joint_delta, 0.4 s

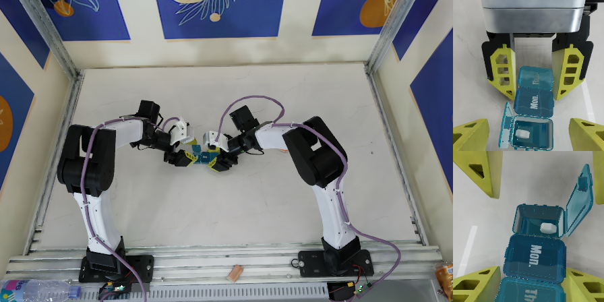R joints 32 125 75 -9 -46 -47, 341 45 16, -7 79 -60, 100 6 -4, 44. L joints -11 114 67 -28 55 68, 349 95 57, -2 -83 -56, -100 -3 8, 58. Camera -178 -11 956, 50 0 -86, -2 -100 -2

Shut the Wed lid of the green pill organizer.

R498504516498519514483 L496492500527488497499
